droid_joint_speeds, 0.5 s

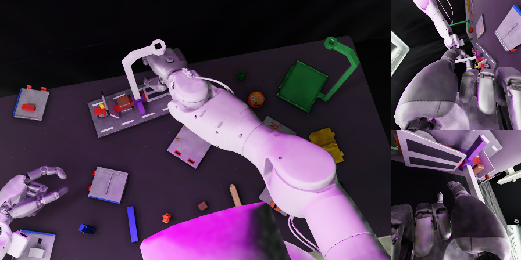R joints 72 3 5 31 -93 -11 -18, 658 65 97, 32 37 -87, -94 24 -25, 31, tips -50 -74 200, -48 -114 200, -28 -77 98, -6 -78 91, 12 -85 82. L joints 45 -87 15 93 -34 15 22, 381 302 168, 2 -97 -23, 82 15 -55, 31, tips -47 77 196, -47 116 196, -26 79 99, -6 81 93, 13 87 83. Camera 172 34 1059, 29 -6 -96, -21 -98 0

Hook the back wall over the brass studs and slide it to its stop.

[0.00, 0.00, 0.00, 0.00, 0.00, 0.00, 0.00, 0.67, 0.000, 0.000, 0.000, 0.000, 0.000, 0.000, 0.000, 0.000, 0.000, 0.000, 0.000, 0.000, 0.000, 0.000, 0.000, 0.01, -0.35, 0.03, 0.10, -1.56, -0.41, 0.35, 0.60, -0.003, -0.006, 0.002, -0.002, 0.006, 0.002, 0.000, 0.000, 0.000, 0.000, 0.000, 0.000, 0.000, 0.000, 0.000]
